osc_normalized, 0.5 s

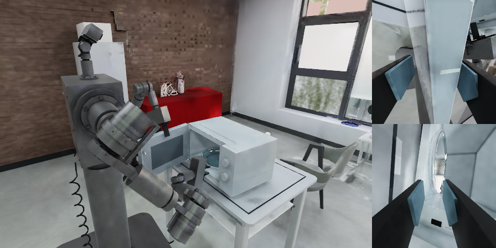R 502 -115 88, 86 39 -33, 30 14 94, 25. L 370 113 235, 9 -40 -91, 18 -90 41, 53. Base. Camera -108 -892 705, 50 80 -34, 85 -53 0

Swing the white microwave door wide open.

[0.045, 0.065, -0.033, -0.016, 0.023, -0.044, 0.41, -0.036, 0.167, 0.007, -0.002, 0.009, -0.252, -0.30, 0.000, 0.000, -0.001]
